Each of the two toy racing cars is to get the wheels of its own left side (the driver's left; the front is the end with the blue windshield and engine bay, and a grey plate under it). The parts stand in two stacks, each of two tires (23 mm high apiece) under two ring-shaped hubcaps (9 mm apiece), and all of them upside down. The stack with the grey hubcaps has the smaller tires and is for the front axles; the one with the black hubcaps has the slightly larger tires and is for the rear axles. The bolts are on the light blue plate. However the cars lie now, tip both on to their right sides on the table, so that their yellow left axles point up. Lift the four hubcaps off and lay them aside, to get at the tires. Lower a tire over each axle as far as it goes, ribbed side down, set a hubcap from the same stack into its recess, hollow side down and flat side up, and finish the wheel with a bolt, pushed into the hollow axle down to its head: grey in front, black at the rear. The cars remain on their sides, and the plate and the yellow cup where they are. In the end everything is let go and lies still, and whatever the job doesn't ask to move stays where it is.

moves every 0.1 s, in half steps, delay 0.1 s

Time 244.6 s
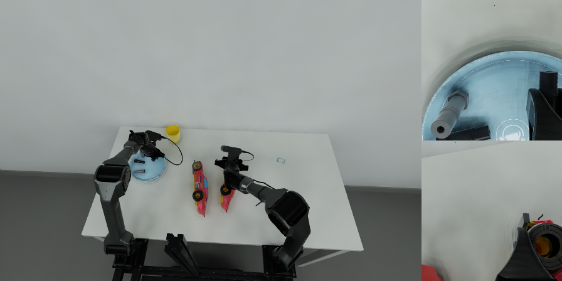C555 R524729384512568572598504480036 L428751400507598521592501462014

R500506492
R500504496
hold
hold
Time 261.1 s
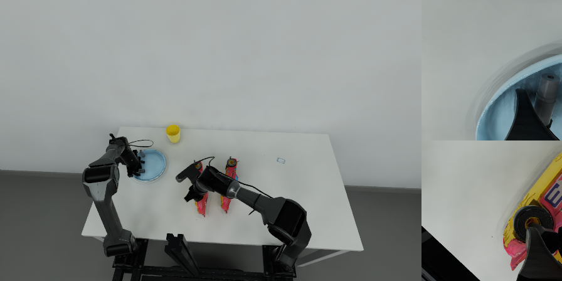C555 R484721341480596521574500567019 L409756381510599494496507600035

hold
L502500500500502498471
R500502500 L502500500500502498471
R500504500 L500500498500500500483
R500506502 L496500500500500500494
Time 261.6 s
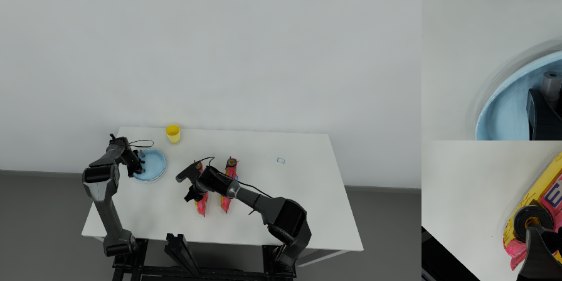C555 R484721341480596521574500567019 L409756382511599494497506600013

R500506502 L496500500500498500494
R500508502 L496500500500500500494
R500512502
R498516502
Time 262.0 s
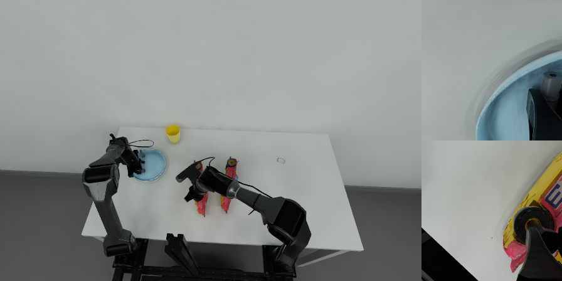C555 R484722341480596521574501567019 L409756382511599494497506600013

R498512502
R498512500
R498514500
R498516500
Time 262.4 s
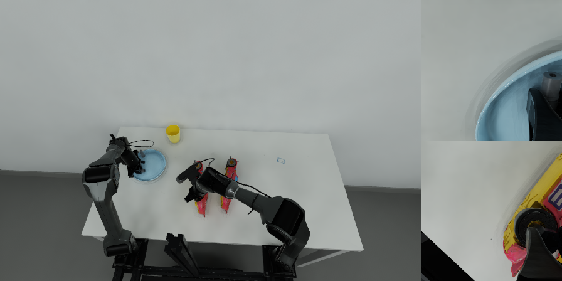C555 R484724341480596521574500567019 L409756382511599494497506600013

R498512500
R498512500
R498514500
R498516500
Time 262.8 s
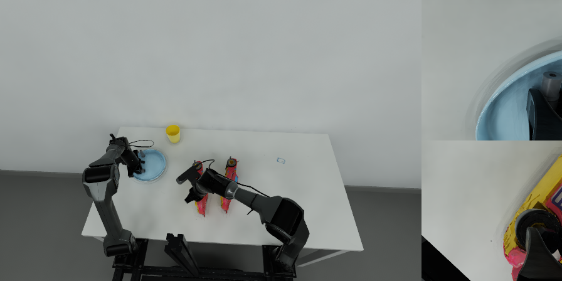C555 R484726341480596521574500567019 L409756382511599494497506600013

R498514500
R498514500
R498514498
R498516498
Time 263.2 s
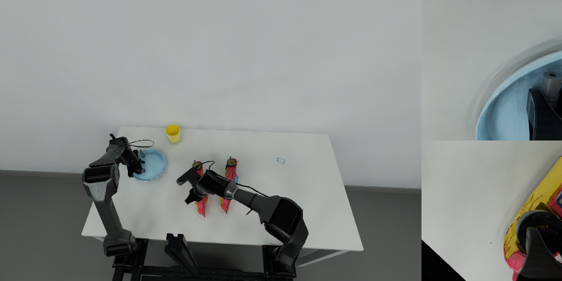C555 R484729341480596521574501567019 L409756382511599494497506600013

R498512498
R498512498
R498510498
R498508498
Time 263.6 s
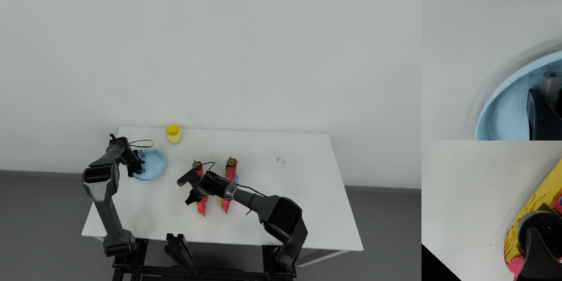C555 R484731341480596521574501567019 L409756382511599494497506600013

R500508498
R502506496
R502506496
R502506496
R502506496
R502506496
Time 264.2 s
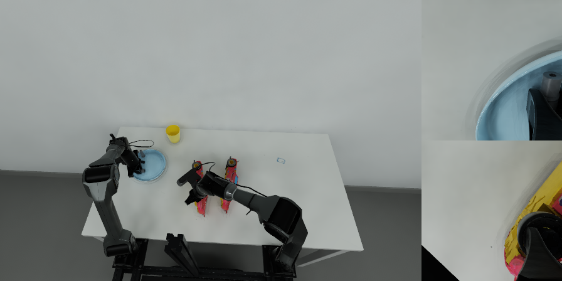C555 R483731341479595522574501567019 L409756382511599494497506600013

R502506496
R502504498
R502504498
R502504498
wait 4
R502502498500500500514 L500476500
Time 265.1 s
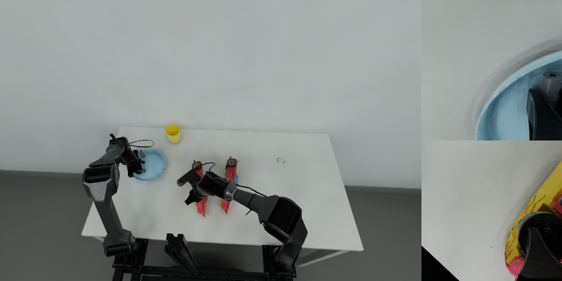C555 R483731341479595522574501567019 L409756382511599494497506600013

R502502500500500500511 L498452498
R502502500500500500507 L514444499504498496490
L530442502507496490490
R502492500 L550438505511494481490
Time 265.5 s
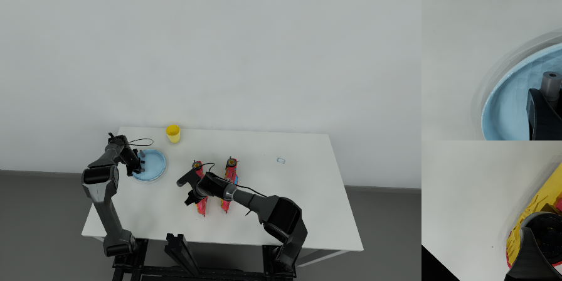C555 R483732341479595522574501567029 L410752381513599493497507600013

R504482498 L566434504512492475490
R504474498 L576430503512492473490
R504476498 L556448501509496481490
R499452508499504508508 L572440496510494475490
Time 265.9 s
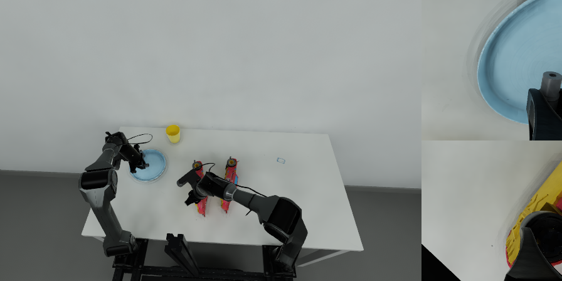C555 R484731341480596521574501567029 L419743382525597500492502600013

R493428518499508516508 L592426492512492467490
R484420531497514524505 L600418492514492463490
R477420542498516530500 L596420494512494465490
R475428544498518532500 L586428493510494469490
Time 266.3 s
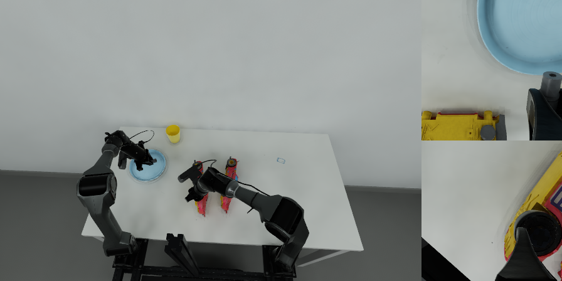C555 R484726343478596519577505563037 L431733383540591508488497599013

R480444533500514526500 L562448492507496478490
R480446535500514526500 L560448492507494478490
R476442540500514530500 L564444492508494475490
R473436550498516534500 L574434491510494471490
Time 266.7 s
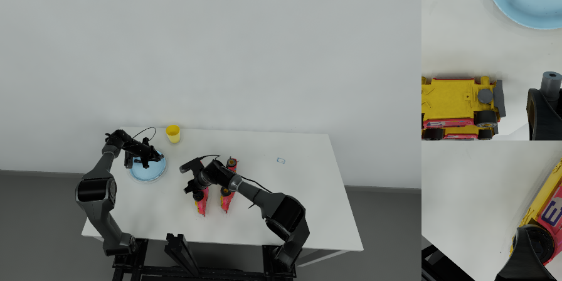C555 R483722347471594518581514557037 L439726383550586512485495599013

R475444542502512528500 L560446492509494477490
R475444544502514528500 L560444494509494477490
R473442546502516530500 L562440496508492475490
R473436554500518534500 L570432498510492473490
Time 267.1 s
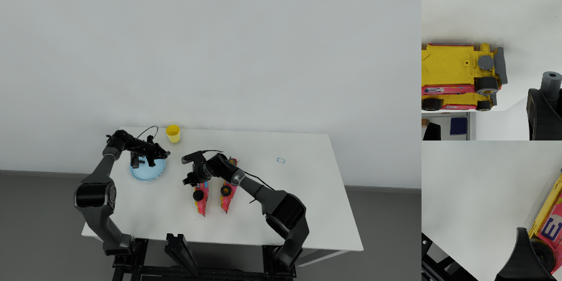C555 R481718352463591518583524550037 L449718382560578517482493598013

R477444544502514528500 L552448499509494479490
R475436552500518532500 L544454499509494481490
R474428562500522538500 L540456498509494483490
R471418576499528546500 L532466498507494488490
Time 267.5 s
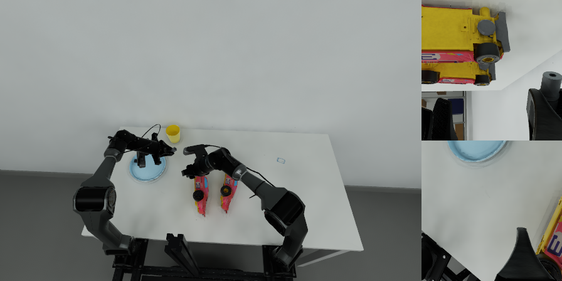C555 R478713358453586519584537540037 L458709382569569521478493597013

R471412582497530548500 L520474499505496492490
R473414580497530546500 L510486499
R476418570499526542500 L506490498
R482426559500522538500 L504490498
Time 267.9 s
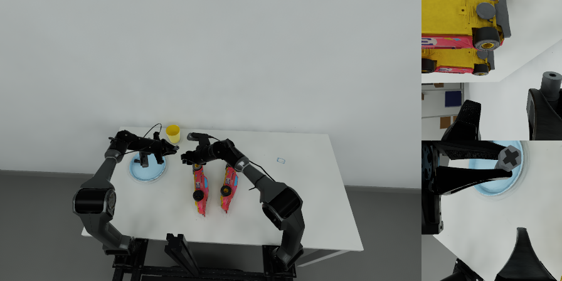C555 R474705369440576523580555526037 L461707382572566523477492597013

R481436551502518532500 L504490498
R481444545504514526500 L504490500
R480450539503512522500 L504494500
R484452535505510520500
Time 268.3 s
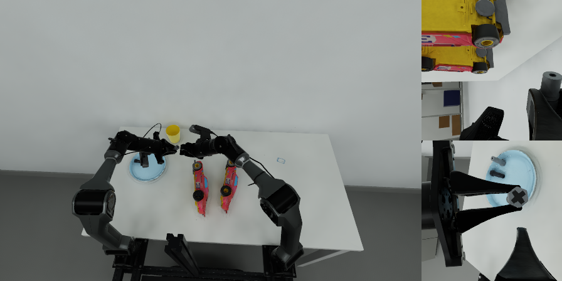C555 R471701376433570526574565517037 L461706382572565524476491597013

R488454531505510518500
R488458527507508516500
R488462525507506514500
R485466523507506512500
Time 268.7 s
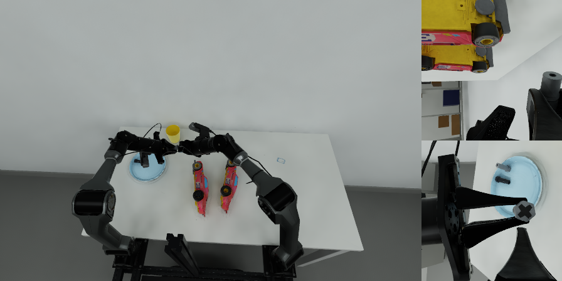C555 R469701378431567527572568514037 L461706382572565524476491597013

R485466521507504512500
R489464517509504511500
R491460513509502509500
R493458510509502509500
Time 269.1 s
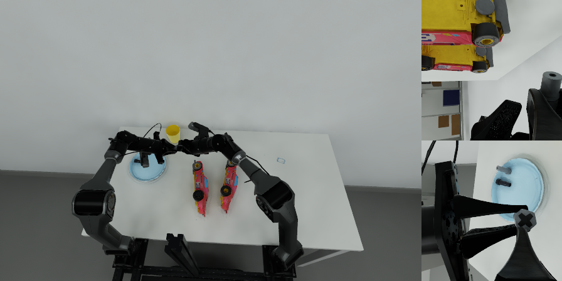C555 R468702380431567528571569513037 L461706382572565524476491597013

R495460508509502509500
R495462508509502509500
R495462508509502509500
R496464506508502507500
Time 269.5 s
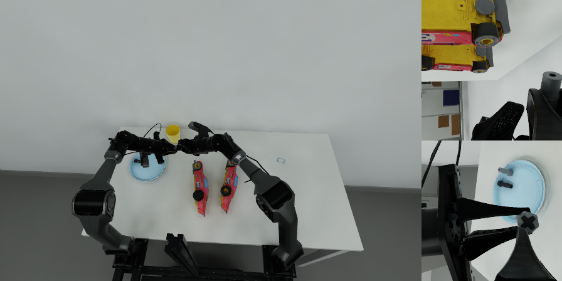C555 R468702380430566528571569513037 L461706382572565524476491597013

R498470504506500506500
R500478502
R500488500
hold
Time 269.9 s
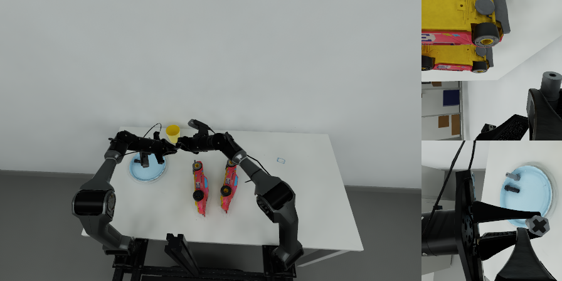C555 R467697381428563531569571515037 L461706382572565524476491597013

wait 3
R494508504500502498500
R489512509502502496500
R485516509
R488518507
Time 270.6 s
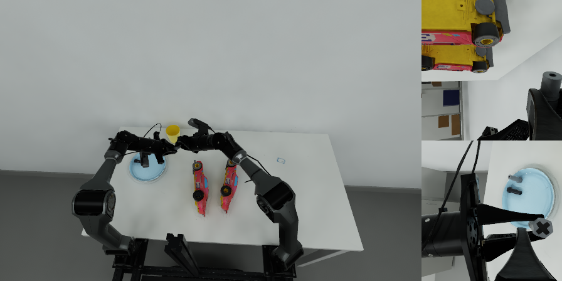C555 R466696382428562532568572515037 L461706382572565524476491597013

R486524505
R484524505500500494500
R482524507500500494500
R482524507500500494500
